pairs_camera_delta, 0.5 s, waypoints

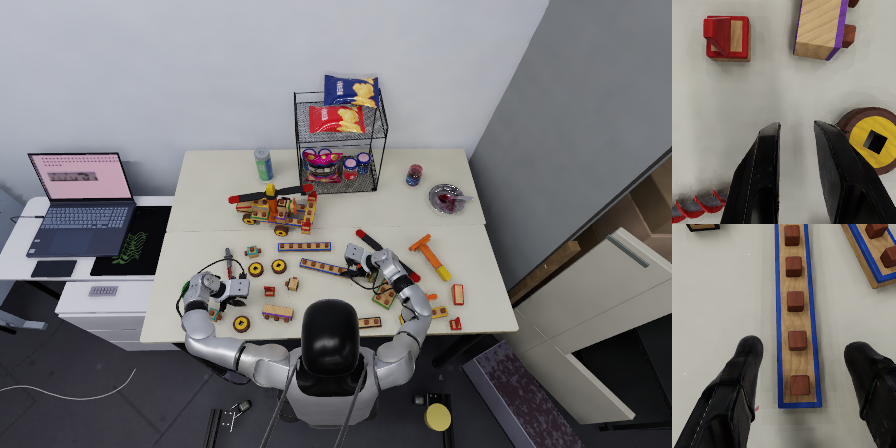R 37 144 1218, -70 21 68, 27 -81 52, 45. L -292 244 1149, 49 46 74, 1 85 -53, 19. Camera 1169, 2 -53 -85

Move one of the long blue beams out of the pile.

R: position x=-6 y=+0 z=+2 rotation rx=+0.5 ry=-0.4 rz=-0.6 grip=+1 | L: rotation rx=-0.1 ry=+0.0 rz=+0.0 grip=+1
